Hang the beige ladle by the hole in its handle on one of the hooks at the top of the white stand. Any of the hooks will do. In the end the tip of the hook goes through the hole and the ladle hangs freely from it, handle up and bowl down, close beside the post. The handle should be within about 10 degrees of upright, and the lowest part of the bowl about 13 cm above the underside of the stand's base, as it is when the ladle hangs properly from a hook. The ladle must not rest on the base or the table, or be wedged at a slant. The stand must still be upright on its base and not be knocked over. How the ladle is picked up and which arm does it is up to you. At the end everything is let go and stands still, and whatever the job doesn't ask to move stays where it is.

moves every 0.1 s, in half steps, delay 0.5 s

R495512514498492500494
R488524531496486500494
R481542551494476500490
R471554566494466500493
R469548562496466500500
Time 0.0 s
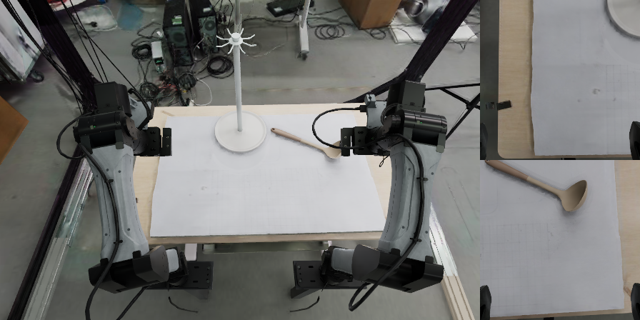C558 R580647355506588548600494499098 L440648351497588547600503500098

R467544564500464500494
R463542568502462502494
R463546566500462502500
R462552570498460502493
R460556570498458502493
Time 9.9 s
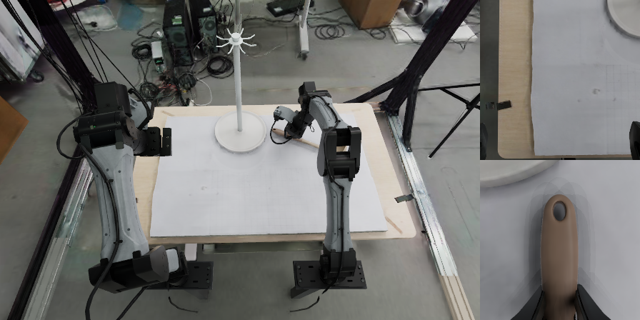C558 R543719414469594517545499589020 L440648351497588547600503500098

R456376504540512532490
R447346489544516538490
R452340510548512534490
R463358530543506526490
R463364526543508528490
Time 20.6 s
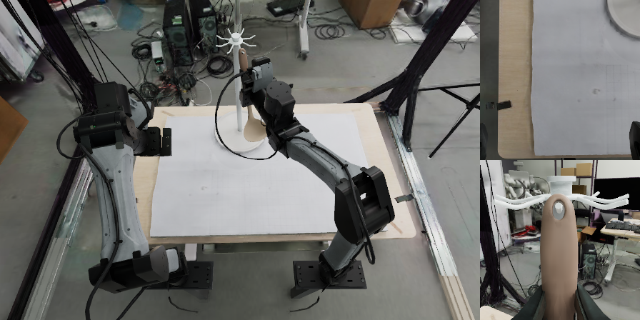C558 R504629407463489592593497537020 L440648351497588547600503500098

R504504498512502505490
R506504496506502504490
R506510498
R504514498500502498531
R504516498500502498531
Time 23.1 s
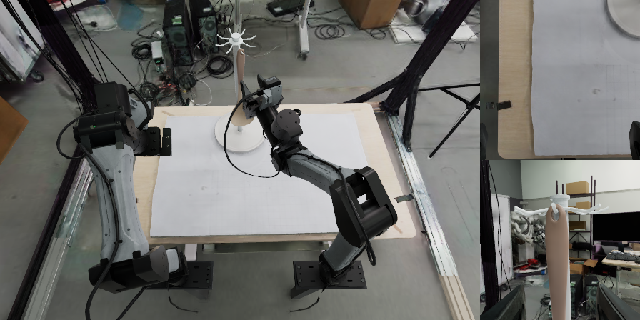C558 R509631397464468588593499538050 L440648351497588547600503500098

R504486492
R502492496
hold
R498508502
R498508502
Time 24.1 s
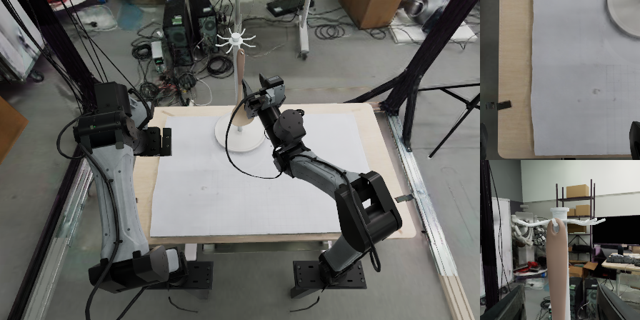C558 R510629396464468588593499537050 L440648351497588547600503500098

hold
hold
hold
hold
hold
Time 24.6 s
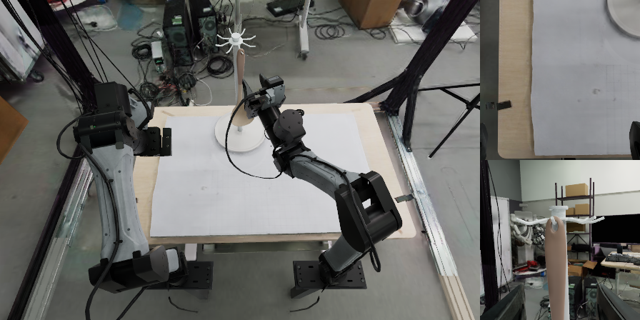C558 R510629396465468588593499537050 L440648351497588547600503500098

hold
hold
hold
hold
hold
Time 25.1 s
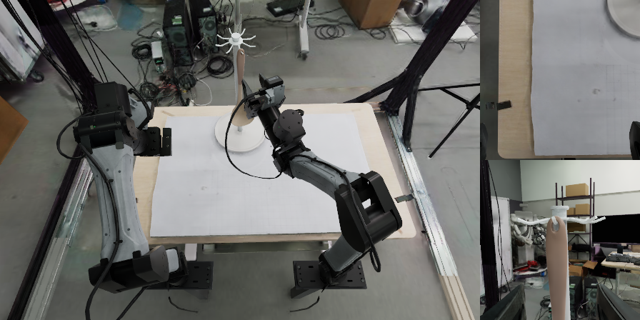C558 R510629396464468588593499537050 L440648351497588547600503500098

done
